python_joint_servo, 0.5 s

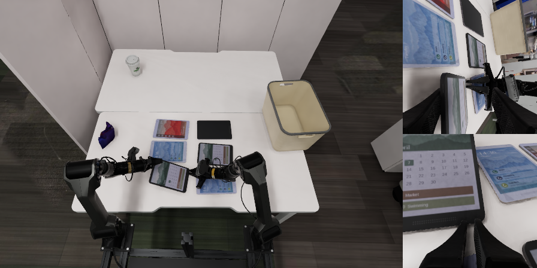R joints 25 131 -46 -54 -52 9, 306 -2 13, 23 82 -52, 96 -28 -1, 8. L joints 10 110 -33 83 -62 -90, 314 162 106, 38 -82 -43, -14 -51 85, 62. Camera -152 -34 1096, 54 -1 -84, 1 -100 2
right.servo_j([0.433, 2.281, -0.811, -0.945, -0.903, 0.154])
right.gripper.move(0.008)
left.servo_j([0.168, 1.921, -0.583, 1.457, -1.076, -1.573])
left.gripper.move(0.062)

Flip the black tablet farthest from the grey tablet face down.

right.servo_j([0.440, 2.278, -0.794, -0.937, -0.881, 0.143])
right.gripper.move(0.009)
left.servo_j([-0.034, 1.794, -0.650, 1.417, -1.114, -1.890])
left.gripper.move(0.050)
